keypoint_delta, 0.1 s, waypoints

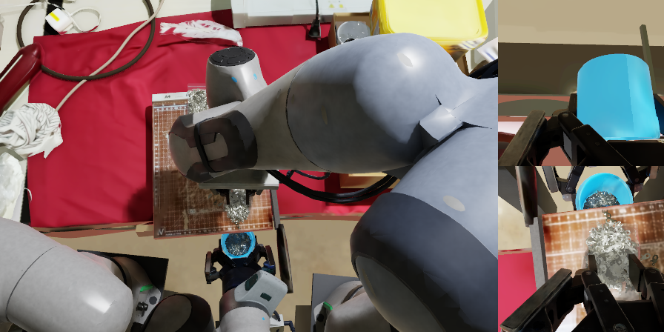R -23 847 211, 1 91 -41, -100 1 0, 36. L -24 918 132, -8 66 75, -99 0 -11, 72. Camera 907, 0 95 32, 100 0 0

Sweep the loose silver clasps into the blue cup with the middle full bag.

R505500473464499499536499499 L502500501537500502457500495
